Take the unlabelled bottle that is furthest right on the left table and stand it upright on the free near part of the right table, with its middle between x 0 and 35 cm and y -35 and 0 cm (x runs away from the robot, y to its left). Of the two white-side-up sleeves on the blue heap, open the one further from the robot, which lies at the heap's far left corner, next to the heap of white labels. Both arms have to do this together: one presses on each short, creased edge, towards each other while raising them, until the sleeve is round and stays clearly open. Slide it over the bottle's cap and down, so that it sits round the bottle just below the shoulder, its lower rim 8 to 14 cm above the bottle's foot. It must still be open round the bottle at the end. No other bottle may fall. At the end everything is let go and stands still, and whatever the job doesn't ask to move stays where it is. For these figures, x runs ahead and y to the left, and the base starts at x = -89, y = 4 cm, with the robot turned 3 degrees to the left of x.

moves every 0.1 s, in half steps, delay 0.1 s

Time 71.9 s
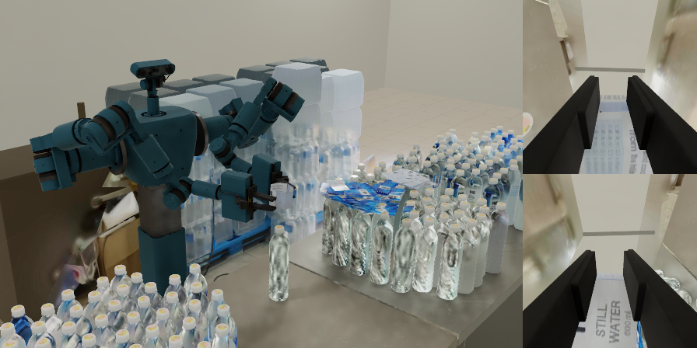C520 R510659630587500451500600501023e398600652 L524658648563507423506400495022e511600745 E500517

hold
hold
R499510502497500497500 L500510500497500497500
R496522502495500496500 L500522500497500495500
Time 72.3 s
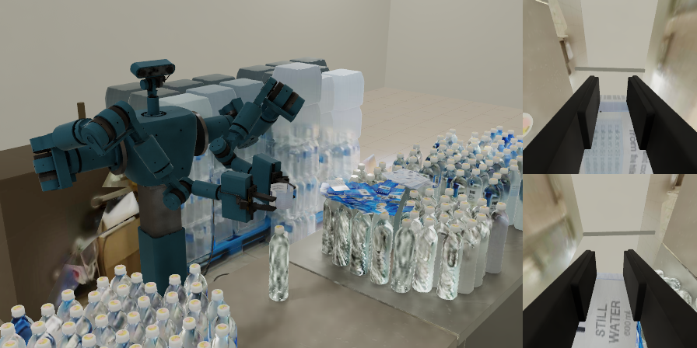C520 R510659630587499451501600500023e399601651 L524658648564506423506400497022e511601744 E500517

R496530502495500496500 L497530500497500495500
R499524502e507538472 L497524500e509534482
R499524502498500496500e504540467 L498524499498500496500e513536484
R496528499 L500528500
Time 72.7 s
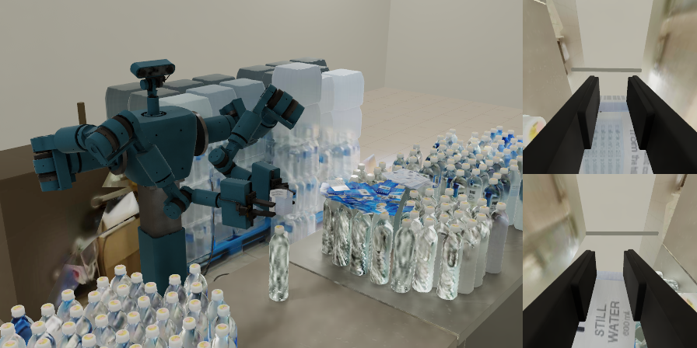C520 R509665630587495451504600497023e402609648 L524664648564502423502400499022e511608740 E500517

R497530500500500497500 L502530501498500496500
R497528500497500497500 L500528500
R499518502e502532478 L498518499498500499500
R499518502e499532473 L498518499
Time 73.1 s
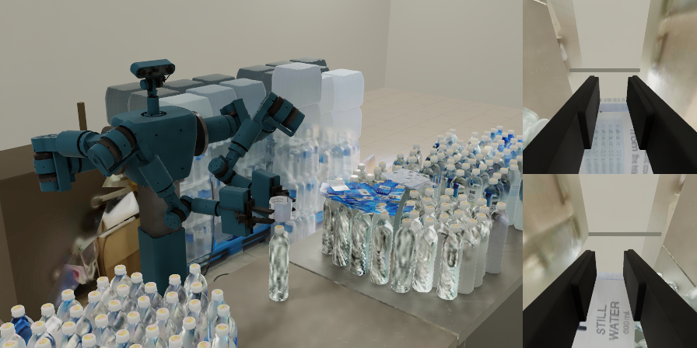C520 R509670631587493452505600495023e403615646 L524669648564500423501400500022e511612738 E500517

R498526496 L498526499
R500530500 L500530500
R500530500 L500528500
R500520500e500528484 L500518500
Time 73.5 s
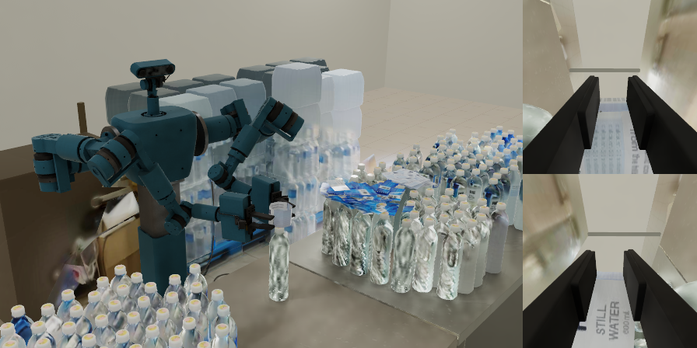C520 R509676630587493451505600495023e404621642 L524675648564500423501400501022e510617736 E500517

R500518500e498530480 L500518500
R498524499 L500524500
R500528500 L500530500
R500530500 L500530500
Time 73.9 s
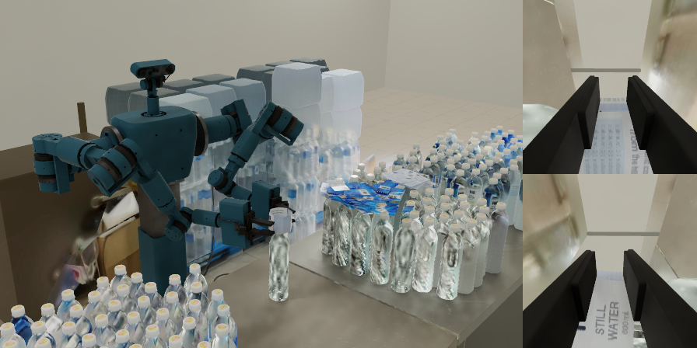C520 R509680630587493451506600496023e404626640 L524679648564500423501400501022e510620734 E500517

R500524500 L500524500
R500524500e497532485 L498522499
R500526500e497538482 L498526499
R498530499 L500528500
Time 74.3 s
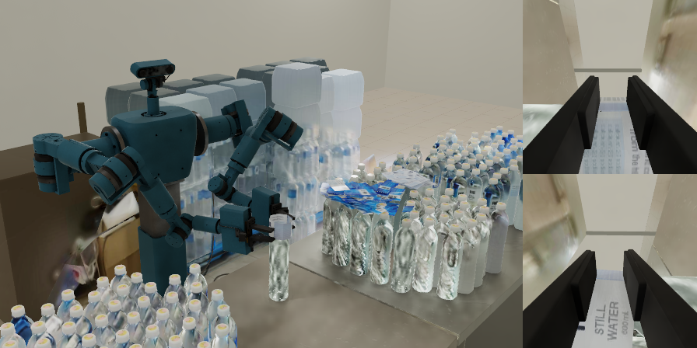C520 R509686630587493451505600496023e405633639 L524685648564500423501400501022e509625732 E500517

R499528502 L500528500
R500524500 L500524500
R500524500 L499524502
R500526500e498534490 L500526500
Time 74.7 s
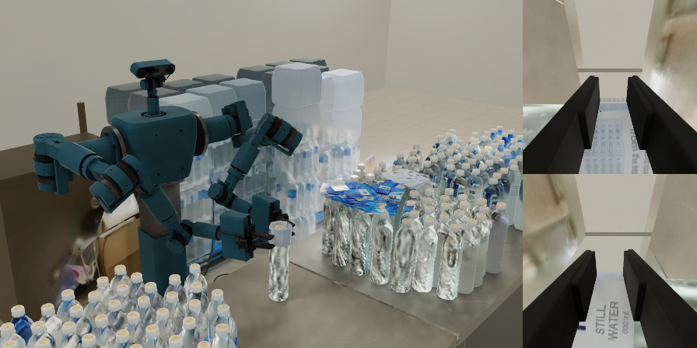C520 R509691630587493451505600495023e405639638 L524690648564500423501400501022e509630731 E500517

R500528500e496538486 L500528500
R498528499 L500528500
R500522500 L500522500
R500520500 L500520500
